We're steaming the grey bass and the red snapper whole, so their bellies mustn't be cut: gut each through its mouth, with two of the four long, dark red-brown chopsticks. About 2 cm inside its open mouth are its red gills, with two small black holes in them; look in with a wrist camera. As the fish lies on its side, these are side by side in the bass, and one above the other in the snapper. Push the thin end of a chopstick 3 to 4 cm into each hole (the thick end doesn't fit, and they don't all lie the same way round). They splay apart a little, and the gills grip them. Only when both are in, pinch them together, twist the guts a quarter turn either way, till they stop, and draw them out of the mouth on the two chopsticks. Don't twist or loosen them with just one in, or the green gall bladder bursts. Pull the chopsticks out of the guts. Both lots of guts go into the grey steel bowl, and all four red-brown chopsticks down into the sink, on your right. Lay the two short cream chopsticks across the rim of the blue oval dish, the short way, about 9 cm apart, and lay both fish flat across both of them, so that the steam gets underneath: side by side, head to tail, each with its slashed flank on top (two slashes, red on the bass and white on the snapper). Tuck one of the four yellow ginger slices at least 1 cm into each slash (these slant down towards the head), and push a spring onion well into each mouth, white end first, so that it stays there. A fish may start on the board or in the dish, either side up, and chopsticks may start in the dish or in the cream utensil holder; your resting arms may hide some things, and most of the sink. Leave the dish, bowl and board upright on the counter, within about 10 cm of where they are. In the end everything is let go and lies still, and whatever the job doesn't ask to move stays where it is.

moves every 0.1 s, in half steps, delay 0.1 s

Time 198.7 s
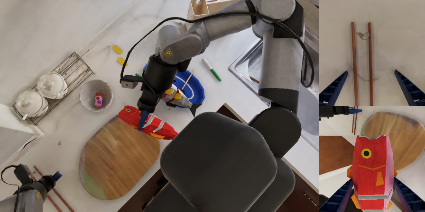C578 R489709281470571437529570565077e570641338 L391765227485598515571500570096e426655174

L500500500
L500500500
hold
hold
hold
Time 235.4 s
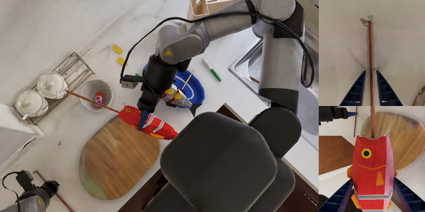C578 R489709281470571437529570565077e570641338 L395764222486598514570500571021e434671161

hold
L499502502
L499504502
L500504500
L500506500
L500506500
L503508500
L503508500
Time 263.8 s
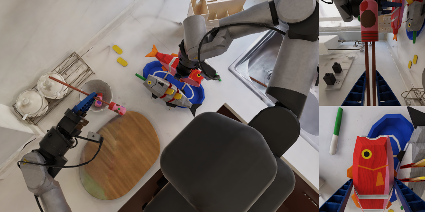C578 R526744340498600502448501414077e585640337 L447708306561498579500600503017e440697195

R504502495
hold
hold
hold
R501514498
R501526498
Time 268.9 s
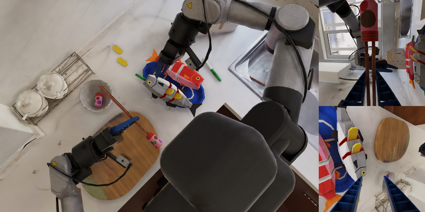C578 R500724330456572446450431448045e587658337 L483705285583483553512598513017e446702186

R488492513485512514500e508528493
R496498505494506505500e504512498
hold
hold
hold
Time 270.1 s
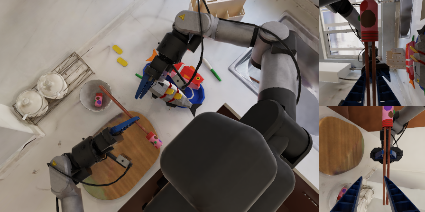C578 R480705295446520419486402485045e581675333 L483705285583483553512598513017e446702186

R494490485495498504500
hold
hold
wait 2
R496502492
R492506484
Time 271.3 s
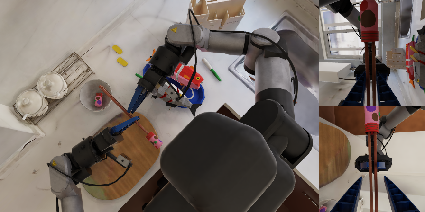C578 R477706289446517418488402488045e578680332 L483705285583483553512598513017e446702186

R493502490
R493502490
R494502491
R496502492
R498502493
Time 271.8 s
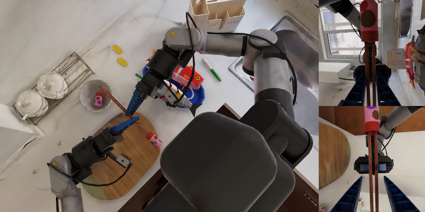C578 R475706287446517418488402488045e577681331 L483705285583483553512598513017e446702186

R498500493
R496500492
R495502494
R495502494
R495502494
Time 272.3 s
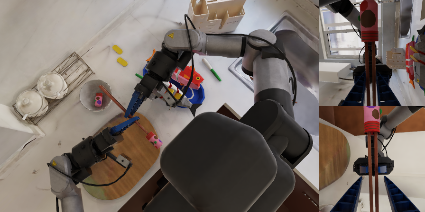C578 R474707286446517418488402488045e576682331 L483705285583483553512598513017e446702186

R496502495
R498500493
R496500492
R496500492
R495502494
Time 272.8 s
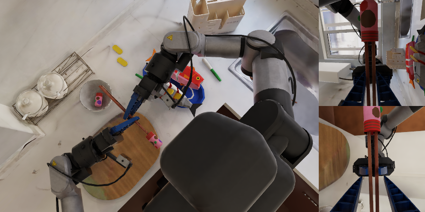C578 R474707284446517418488402488045e576682331 L483705285583483553512598513017e446702186

R498502496498500499494
R498500499498500499494
R499500502500500500488
R500500500500500500488
R500500500500500500488
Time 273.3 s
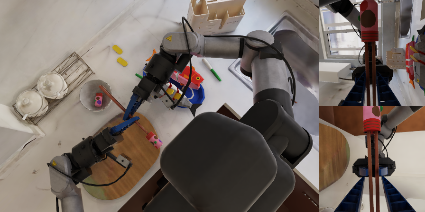C578 R473707284446517418487402488030e575682331 L483705285583483553512598513017e446702186

R500500500500500500488
R501500498500500500488
R501500498500500500488
R500500500500500500490
R500500500500500500491
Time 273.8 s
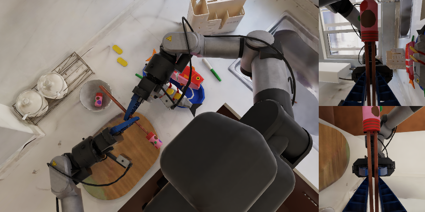C578 R473707284446517418488402488016e575682331 L483705285583483553512598513016e446702186

R500500500500500500491
R500500500500500500494
R500500500500500500504
hold
hold
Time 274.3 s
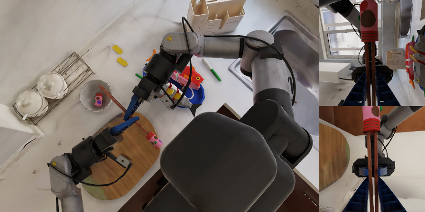C578 R473707284446517418488402488017e575682331 L483705285583483553512598513016e446702186

hold
hold
L500500500500500500521
L500500500500500500520
L500502500500500500513
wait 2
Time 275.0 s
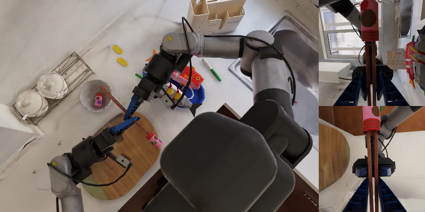C578 R473707284446517418487402488017e575682331 L483705285583483553512598513036e445702186

hold
hold
L484504488500500500518
L472506481500500500518
L467508480500498500510
L481504488
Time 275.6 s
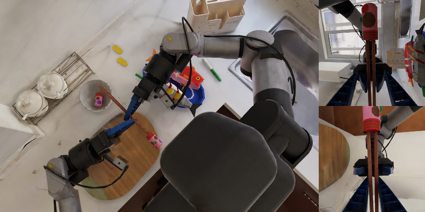C578 R473707284446517418488402488017e575682331 L479706282583483553512598513054e445701185

L484504491e486486495
L483504490e484482495
L484508491
L489504492
L490502493
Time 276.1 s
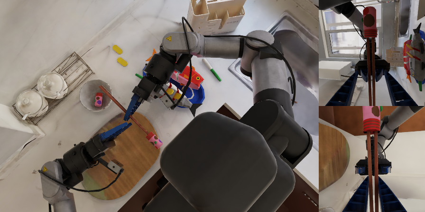C578 R473707284446517418488402488017e575682331 L475707280583482553512598513054e443699184

L490502493
L489502494
L489502494e486484499
L491500496e484482498
L497504498
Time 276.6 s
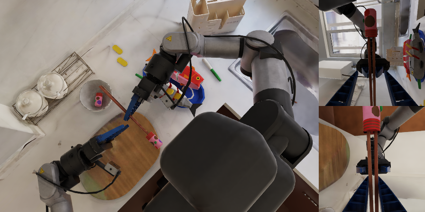C578 R473707284446517418488402488017e576682331 L473707279583482553512598513054e441697184

hold
hold
hold
R497504510496506495500e505494504
R491518546494520478500e516472512
R489538594488540459500e527446520
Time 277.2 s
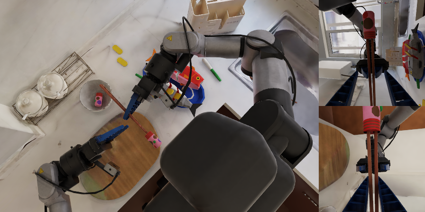C578 R472708288442518421480402492017e578678332 L473707279583483553512598513054e441696184

R494554648487560448500e539422524
R511566691486574442500e547410520
R537562720486582445500e550408513
R561552721488582453500e550416503
R571536688491570466500e542434497
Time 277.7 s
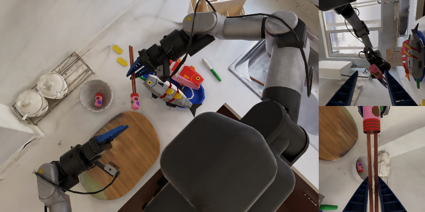C578 R477722337417544466446423534017e587661336 L473707279583483553512598513054e440696184

R556518619494544481500e528458496
R525506546498518493500e512482497
R505502506
hold
hold
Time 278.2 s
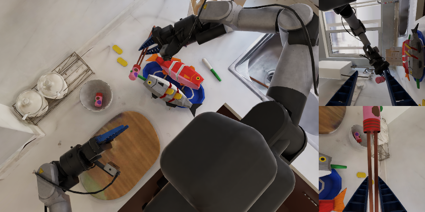C578 R484724352415550482448429547017e592654335 L473707279583483553512598513054e441696184

hold
L503502500497502500500e500500500
L513506500496504502500e502502501
L527508500494508505500e503504502
L539512502490510507500e505508504
L546516502487512510500e508510503
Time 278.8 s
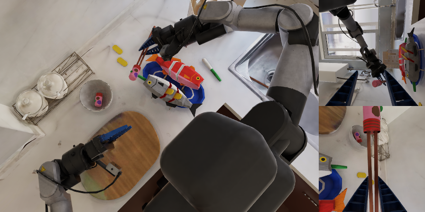C578 R484724352415550482448429547017e592654335 L478710279586489550509599506054e441697184

L552520501488512513500e509512504
L552522504487510518500e512514504
L550524507484508521500e514516505
L545524514486504522500e515516506
L537522520488498523500e515516506
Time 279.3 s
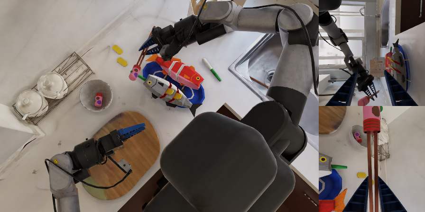C578 R484724352415550482448429547017e592654335 L490717281590512543492599491054e444700186

L527518528489494524500e518518506
L515510534492488527500e517518508
L504500541496482525500e518516506
L495490546499478522500e518516506
L484480551502474521500e518516509
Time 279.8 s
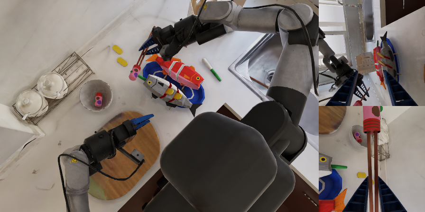C578 R484724352415550482448429547017e592654335 L493721290578535552471594480054e448704188

L476468552506470519500e518516506
L470458550509468514500e518514503
L466452545512468511500e518514503
L466446539514470508500e516512505
L465444534515472506500e515510504
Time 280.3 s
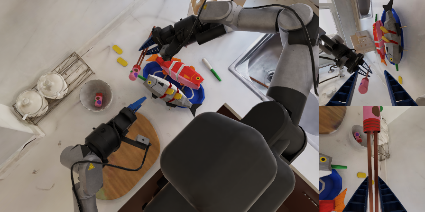C578 R484724352415550482448429547017e592654335 L485712302557540572465591477054e451707190

L468448526512476504500e512508504
L474454518512482501500e509506504
L480464513510486500500e509506502
L488480506504490501500e506504499
L494490501e503502500
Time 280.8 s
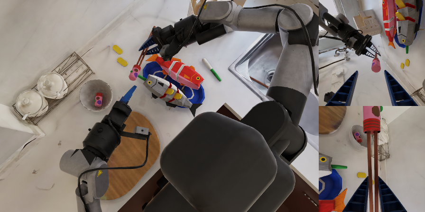C578 R484724352415550482448429547017e592654335 L478701308541534584467592479054e454709190

L498496499
hold
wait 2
L499502504500496497500e503502502
L495512516495488494500e503502510
L496522529490482490500e504504518
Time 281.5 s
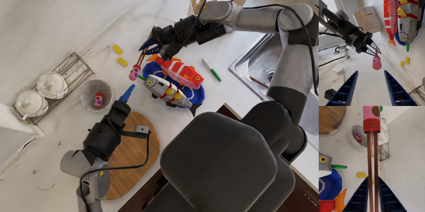C578 R484724352415550482448429547017e592654335 L477702309538535586470592476054e454709192

L495522536490478490500e504504525
L498516533492480491500e505502524
L502510521496488495500e502502517
L503504510e501500506
L503502502
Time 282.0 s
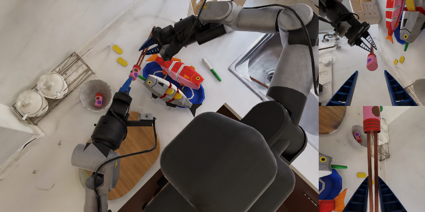C578 R484724352415550482448429547017e592654335 L476705315528538588480592467054e455710196

hold
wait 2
L507508518
L510516533
L511518536
L510514530
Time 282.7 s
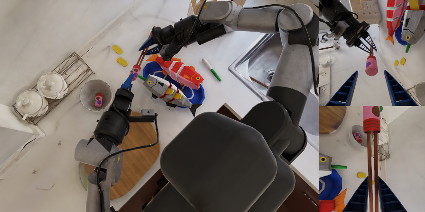C578 R484724352415550482448429547017e592654335 L478708320527538589480592467054e457711199

L509512524
L505508514
L504506511
L503506512
L505506514
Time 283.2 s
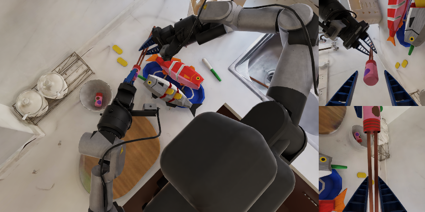C578 R484724352415550482448429547017e592654335 L479710324528538589480592467054e458711203

L503504512
L504504511e488492506
L503504510e486490505
L501508508
L501504506
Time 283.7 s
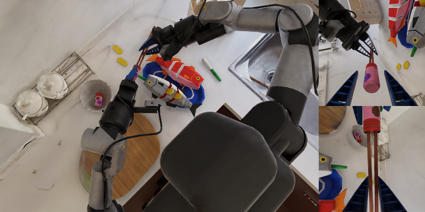C578 R484724352415550482448429547017e592654335 L480711327528537589480592467054e457710204

L500502503500500500492
L500500503500500500492
L500502500500500500484
L500502500500500500484
L500502500500500500484
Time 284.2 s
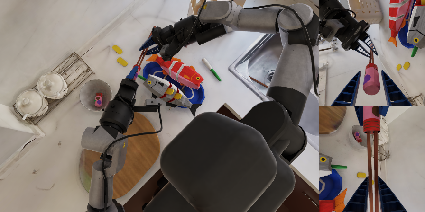C578 R484724352415550482448429547017e592654335 L480711328528537589480592467034e457710205

L500502500500500500484
L500502500500500500484
L500502500500500500484
L500502500500500500492
L500500500500500500492
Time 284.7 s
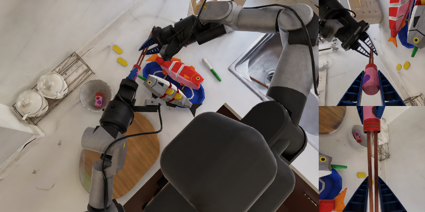C578 R484724352415550482448429547017e592654335 L480711328528537589480592467028e457710205

L500500500498500499492
hold
hold
hold
R500500500500500500530
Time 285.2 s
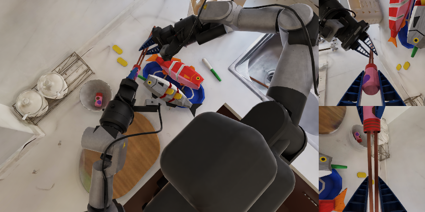C578 R484725352415550482448429547017e592654335 L480711328528537589480592467028e457710205

R500500500500500500530
R500500500500500500518
hold
hold
hold
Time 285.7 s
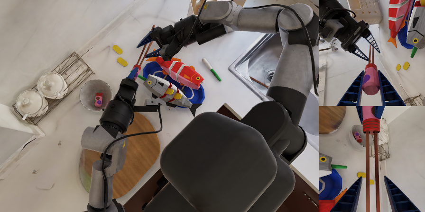C578 R484724352415550482448429547046e592654335 L480711328528538588480592467028e459711206

hold
L498500499489482462490
L498500499476466422490
L501500498471462408490
L500500500471460408490e530512513
L498502499471460408490e520506510
L498502499473462412490
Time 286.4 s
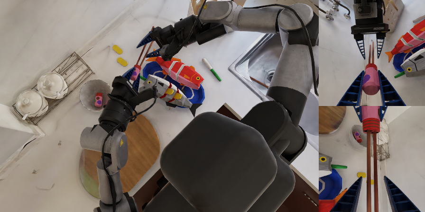C578 R484724352415550482448429547046e592654335 L480711327528538588556568453028e467714209

L500500500473462410490
L498502499471462408490e532506514
L497502500484478448490e506500502
L498504499496496492490
R500500500500500500491
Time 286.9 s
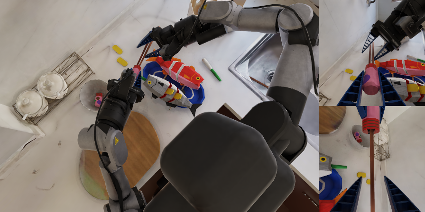C578 R484724352415550482448429547046e592654335 L480711327528538588594508467028e474716212

R500500500500500500491
R500500500500500500482
R500500500500500500482
R500500500500500500482
R500500500500500500485
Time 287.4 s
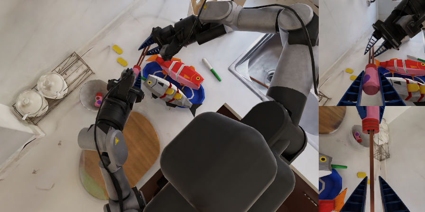C578 R484724352415550482448429547018e592654335 L480711327528538588594509467028e474716212

R500500500500500500488
R500500500500500500491
R500500500500500500494
R500500500500500500495
R500500500500500500495
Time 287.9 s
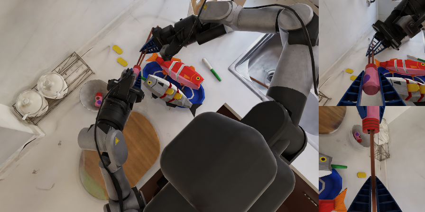C578 R484724352415550482448429547007e592654335 L480711327528538588594509467028e473716211

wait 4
R502502504 L497496490
R501504508 L494492481
R504504515 L491490478e463494472
R506506525 L490490480e451492468
R510508533504506498494 L492488481
R506506512 L495492484
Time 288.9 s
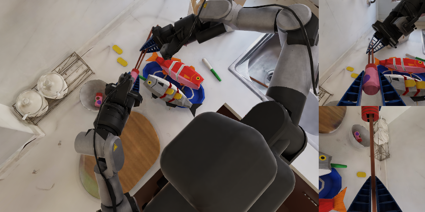C578 R484725353415550481447429547007e591655336 L479709323528538588594509467028e467715207

R504504508 L495492486e465490476
R502504507 L492494487e459486474
R502502507 L494494488
R502502507 L496492489
R501502506 L494492491
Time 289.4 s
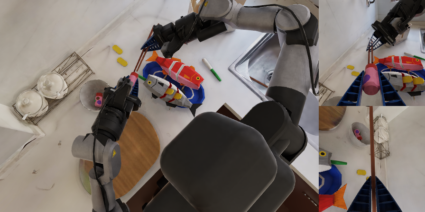C578 R485726355416550481447429547007e591655336 L478708319528538588594509466028e461713203

R502502504 L493494490e478490483
R502502504 L492496491e476490482
R502502504 L496496495
R500502503 L498494496
R502502504 L499494494
